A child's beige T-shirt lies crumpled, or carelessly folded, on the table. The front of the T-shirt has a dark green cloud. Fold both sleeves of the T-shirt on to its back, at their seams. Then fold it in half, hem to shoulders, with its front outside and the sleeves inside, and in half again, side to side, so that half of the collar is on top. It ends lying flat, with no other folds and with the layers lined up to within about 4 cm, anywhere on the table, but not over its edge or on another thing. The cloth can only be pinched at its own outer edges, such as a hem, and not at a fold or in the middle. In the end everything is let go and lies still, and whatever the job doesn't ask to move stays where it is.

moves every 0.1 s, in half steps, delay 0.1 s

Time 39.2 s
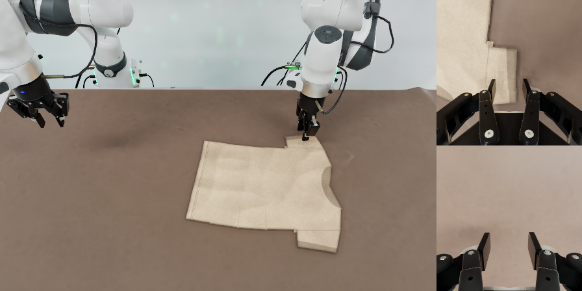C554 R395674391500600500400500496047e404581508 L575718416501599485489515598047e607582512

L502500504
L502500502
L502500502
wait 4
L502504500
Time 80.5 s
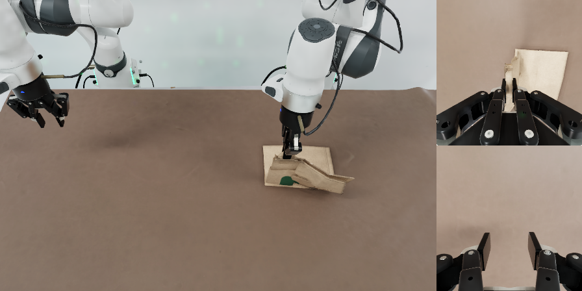C554 R395674391500600500400500496046e404581508 L548684373500599484502516599012e599586487

L512514598466502502490
L514522596464502502490
L514526592462500502490
L514524574468500502490
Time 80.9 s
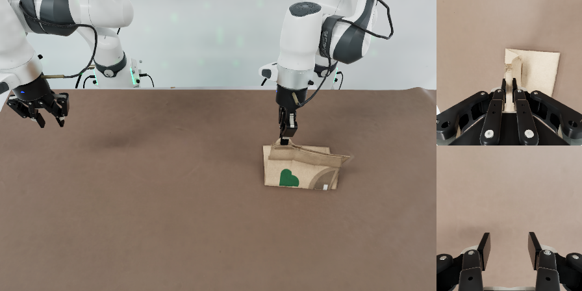C554 R395674391500600500400500496046e404581508 L549688387499594466503534594012e606582502

L516532570464500502490
L520538564460500502490
L520530548466498502490
L520544544472498500490
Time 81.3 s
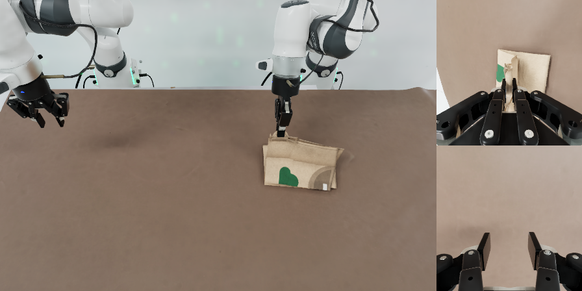C554 R395674391500600500400500496046e404581508 L549695398497586449503551586012e607582512

L520550534474498498490
L518544520476498498490
L514544512482496498490
L514542504486496498490
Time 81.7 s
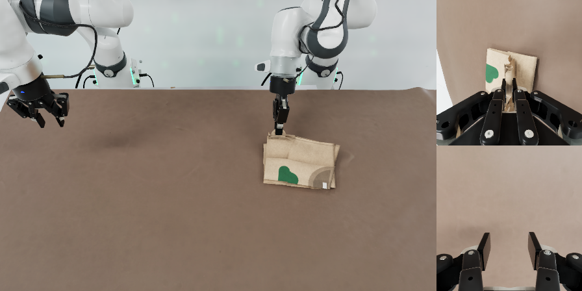C554 R395674391500600500400500496046e404581508 L551704406496579439503561579012e599583516

L506518488490496500490
L496498476492498502490
L492486466494500500535
L494484464496500500535
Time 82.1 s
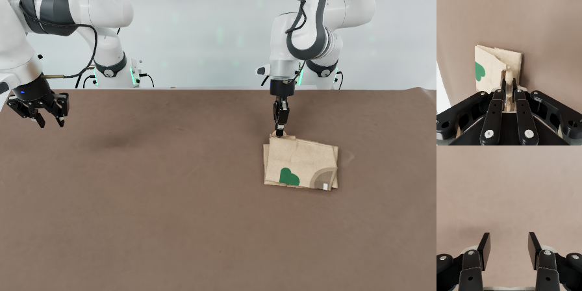C554 R395674391500600500400500496046e404581508 L553710410497577437502563577012e594584516

L494484466496500500535
L492486468496500500525
L492490474498500500513
L492496482
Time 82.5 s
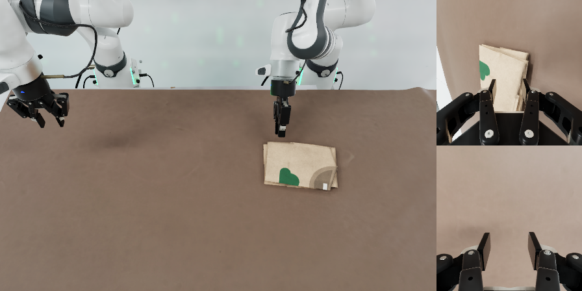C554 R395674391500600500400500496046e404581508 L553708407498576435502565576046e594584516

L494504492
L498506498
L500508500
L502504500
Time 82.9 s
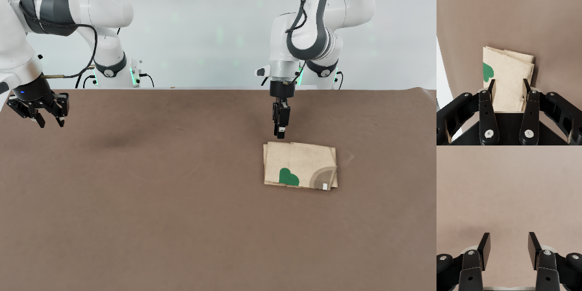C554 R395674391500600500400500496046e404581508 L552707406497576435502565576047e594584514

hold
hold
hold
L502476508
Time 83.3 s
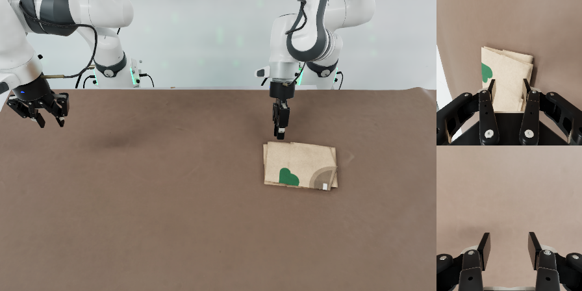C554 R395674391500600500400500496046e404581508 L552708406497576436503564576047e594584514

L502454514
L504426540510500500500
L506400570518502500500
L506394598530502500500e696516617
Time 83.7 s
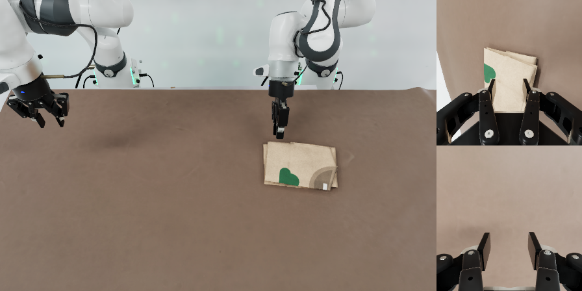C554 R395674391500600500400500496046e404581508 L551704404498579439502561579047e597583516

L500396624542502502500e716526601
L494420618538502504500e682526579
L488426628544504508500e668532555
L486430624546504508500
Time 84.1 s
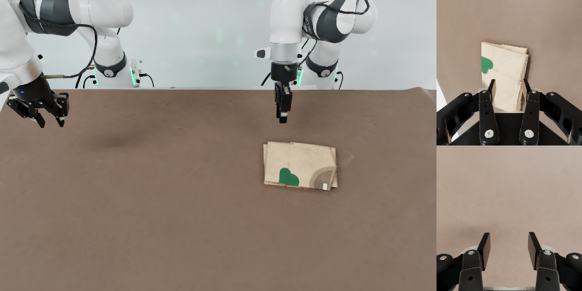C554 R395674391500600500400500496046e404581508 L552693414502588453503547588047e615584525

L488426612548502508500
L486422604550502506500
L484424594548502506500
L484428588546502506500
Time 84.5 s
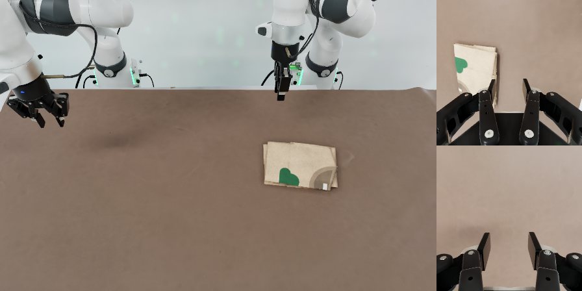C554 R395674391500600500400500496046e404581508 L551684430502597477503523597047e630587527

L484440572536500506500
L486452558530500506500
L490468538518500506500
L492480524510500506500
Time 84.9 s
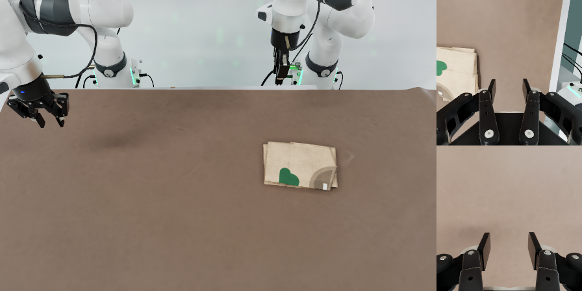C554 R395674391500600500400500496046e404581508 L550677440502600496503504600047e633588525

L492488516504500506500
L492492512
L492492512
L492492512
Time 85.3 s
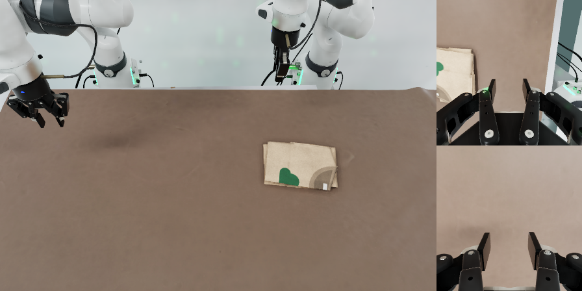C554 R395674391500600500400500496046e404581508 L550676441501600498503502600047e633588525

L494492510
L498492508
L500492506
L502494504
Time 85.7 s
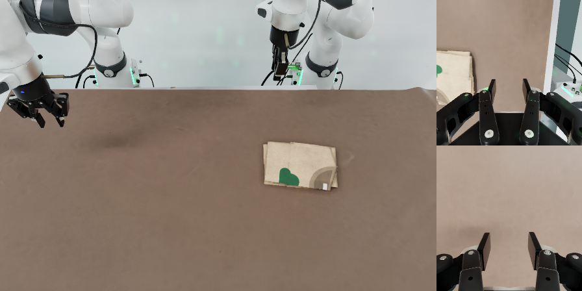C554 R395674391500600500400500496046e404581508 L549676442500600499504501600047e634588524

L502496504
L502498504
hold
L502504502
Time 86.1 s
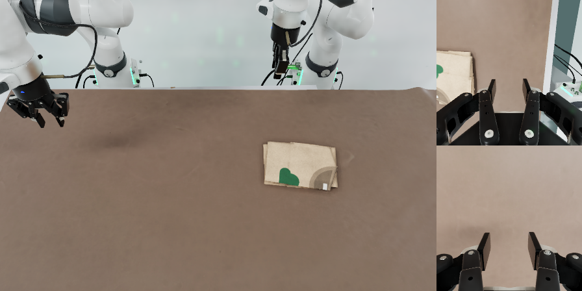C554 R395674391500600500400500496046e404581508 L549674442499600499504501600047e635588525

L502506502
L500506502
L500504500
hold
hold
